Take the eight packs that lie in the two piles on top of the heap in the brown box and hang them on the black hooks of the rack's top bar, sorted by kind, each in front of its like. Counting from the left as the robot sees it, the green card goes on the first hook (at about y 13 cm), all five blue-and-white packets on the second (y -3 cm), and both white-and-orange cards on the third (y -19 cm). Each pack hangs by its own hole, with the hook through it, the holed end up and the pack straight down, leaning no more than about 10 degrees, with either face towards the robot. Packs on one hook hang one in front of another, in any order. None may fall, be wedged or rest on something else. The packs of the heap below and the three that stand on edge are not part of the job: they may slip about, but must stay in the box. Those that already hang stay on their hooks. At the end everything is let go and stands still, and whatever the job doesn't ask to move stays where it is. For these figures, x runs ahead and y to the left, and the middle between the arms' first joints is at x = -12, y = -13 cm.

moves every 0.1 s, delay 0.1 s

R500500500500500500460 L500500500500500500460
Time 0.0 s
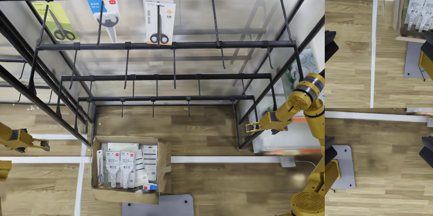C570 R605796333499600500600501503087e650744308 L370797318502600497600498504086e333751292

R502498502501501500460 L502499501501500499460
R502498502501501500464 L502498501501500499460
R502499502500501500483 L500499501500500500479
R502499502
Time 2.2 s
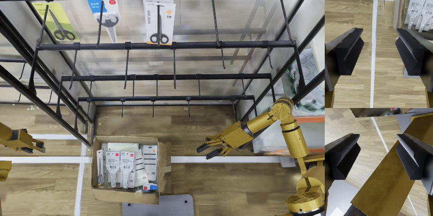C570 R534807313420555475557556440044e639776281 L370797318502600497600498504039e333751292

R454499506467532521500e489532441
R471507517467533518500e491526438
R488517524468533515500e492519440
R503526526470531512500e493513444
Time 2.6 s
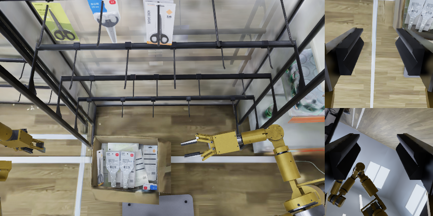C570 R523808322404527498511533406044e636785261 L370797318502600497600498504039e333751292

R513532523473527509500e494508451
R518533518478523506500e495504460
R517529512484517503500e496502469
R511519505490510502500e497501482
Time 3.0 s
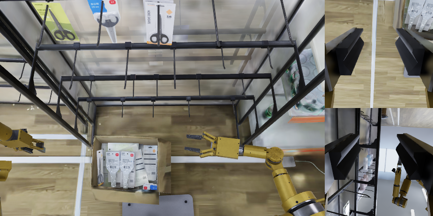C570 R530821331405521524475499403044e633788245 L370797318502600497600498504039e333751292

R504507501496504501500e499500492
R501502499
hold
hold
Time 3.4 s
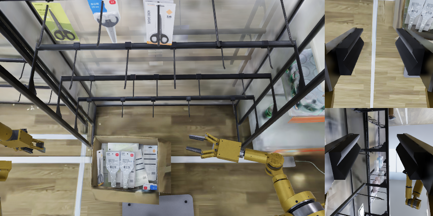C570 R531822331406521526473497404044e633788242 L370797319503600498600497504039e334752292

hold
L506503502500500498500e502504499
L523510509500499492500e508513497
L542519517500496485500e517526494
L555530521499493480500e526538488
L560541523498491478500e532547480
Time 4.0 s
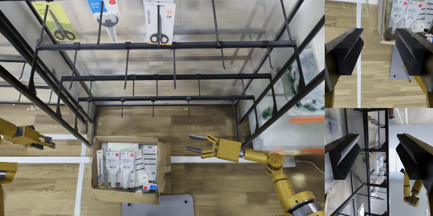C570 R531822331406521526473497404044e633788242 L385804326522598500597479509039e340761288

L556552520497487478500e537551470
L546565513495484481500e541552460
L533580500492483485500e542548451
L521590484491483489500e541542446
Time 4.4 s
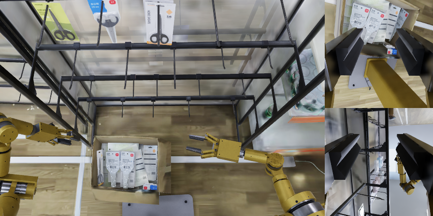C570 R531822331406521526473497404044e633788242 L403829335547588504584455530039e354779274

L510592468490485494500e538534444
L504585456489488498500e533524450
L502567456490491499500e526515460
L502541467493495500500e516508474
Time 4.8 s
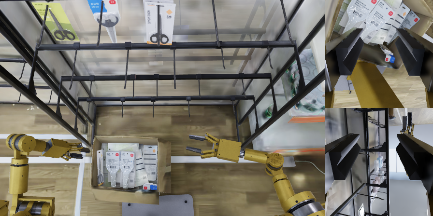C570 R531822331406521526473497404044e633788242 L404862322550587502574456550039e366790256

L502516485497498500500e506503489
L502503496
hold
hold
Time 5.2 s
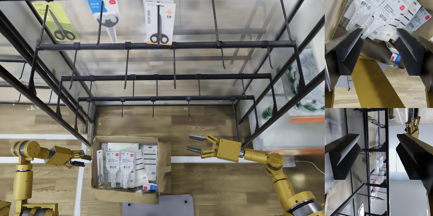C570 R531822331406521526473497404044e633788242 L405866318550587500574458553039e370792252

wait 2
L500502504e502500501
L498508515502497501500e508501504
L498516527505494501500e518502506
L500523534506493502500e527502509
L504529537506493503500e534500514
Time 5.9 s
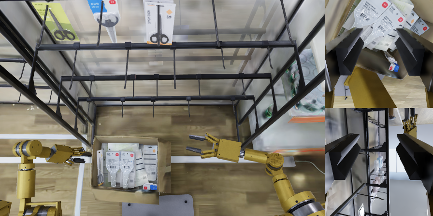C570 R531822331406521526473497404044e633788242 L402875329546588511571457556039e378792255

L510534534505495503500e539498517
L519538528505498503500e543496518
L530539521504502504500e545493517
L543537513503505504500e546490516
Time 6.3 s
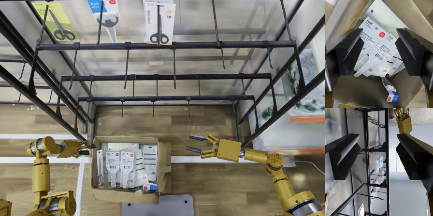C570 R531822331406521526473497404044e633788242 L407890339539590518573458554039e392790259

L554531508504509504500e545488514
L562525503504512503500e542487511
L565518500504514502500e537486509
L560510500504513501500e531487507
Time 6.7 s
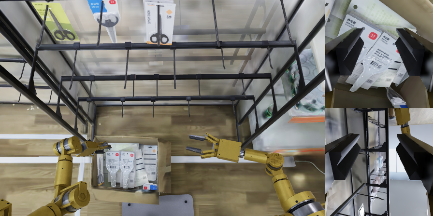C570 R531822331406521526473497404044e633788242 L431902341537591517584460536039e409786264

L549504500504510500500e523490504
L532501500503507500500e514494502
L514500499e505497501
L504500500
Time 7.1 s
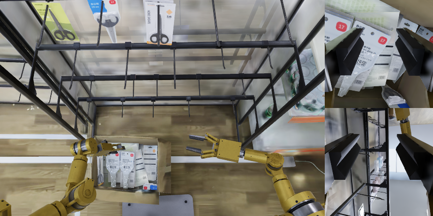C570 R531822331406521526473497404044e633788242 L442903340538591517587458528039e415783265

hold
hold
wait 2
L495506496500500502500e500500499
L483523484500502506500e500502493
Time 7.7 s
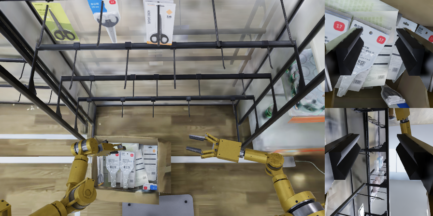C570 R531822331406521526473497404044e633788242 L440904340537591518587460527039e415783264

L473541467501506510500e500505487
L468552451502509513500e502506480
L470554442502512514500e502507476
L481548440502515512500e501506477
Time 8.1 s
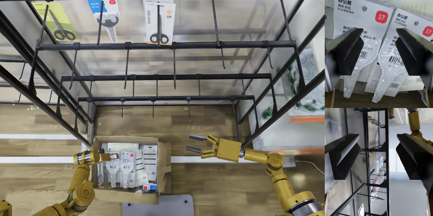C570 R531822331406521526473497404044e633788242 L427922325521596519596476513039e415785258

L490538447502516509500e501505479
L498527458502513506500e501503483
L502516473501508504500e502502489
L502507487e501500495
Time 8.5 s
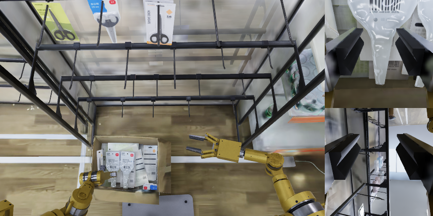C570 R531822331406521526473497404044e633788242 L424934309515597519599486494039e416786252

L501501496
hold
hold
hold
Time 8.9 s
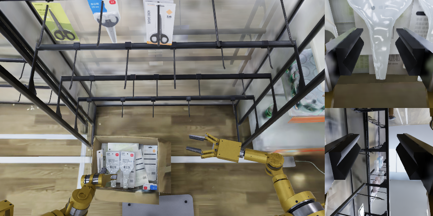C570 R531822331406521526473497404044e633788242 L424934308515597519599486493039e415787251

hold
L500503501502500499500e497502499
L501508503505500498500e489505498
L501513503507499497500e481508497
L501514502508499496500e476509497
L499511500507499497500e477509497
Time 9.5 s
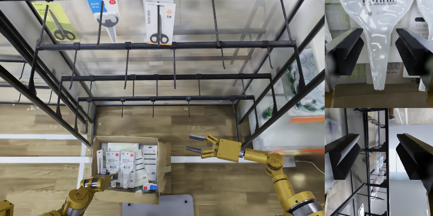C570 R531822331406521526473497404044e633788242 L425938310518594528598483492041e412789250

L500500500500500500500
L500500500500500500500
L504496503
L502496499
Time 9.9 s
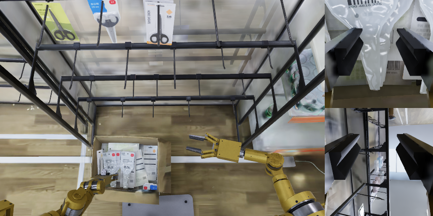C570 R531822331406521526473497404044e633788242 L426937310519594528598483492041e411789249

L501498500e503499497
hold
hold
hold
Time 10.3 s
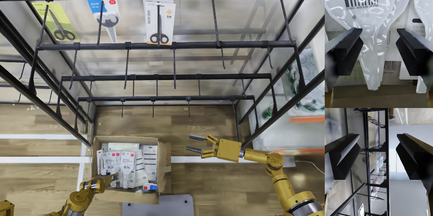C570 R531822331406521526473497404044e633788242 L427937310519594528598482492041e412789248

L500498500
L499496499
L498497499
L497499498499498501500
L497500499e494503493
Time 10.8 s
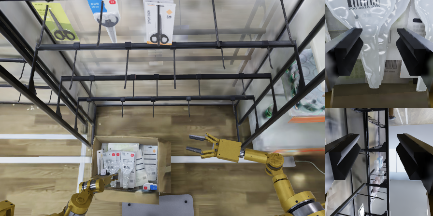C570 R531822331406521526473497404044e633788242 L425936309518594528598483493041e412789247

L499500500e490504492
L497502497500501501500
L497502497
L498501499499499500500
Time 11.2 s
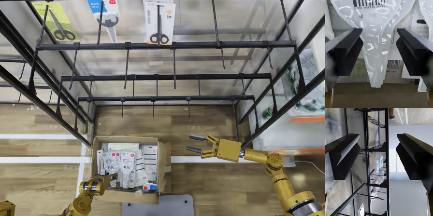C570 R531822331406521526473497404044e633788242 L424936310517594528599483496041e410789245

L497500499
L497500500500499500500e493502496
L498501500500498501500e493502496
L497502496
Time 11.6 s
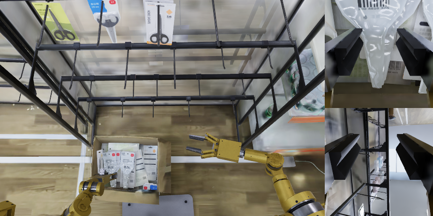C570 R531822331406521526473497404044e633788242 L423936310516595528599484499041e409790245

L499501497
L498501499499499500500
L497501500
L497500501500498500500
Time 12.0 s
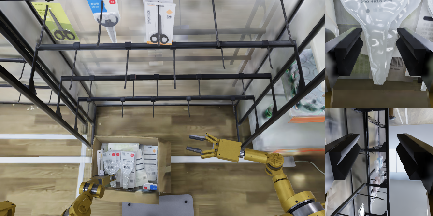C570 R531822331406521526473497404044e633788242 L422937309515595527599484499041e409790244

L497500500
L498500500499499501500
hold
Le496501499
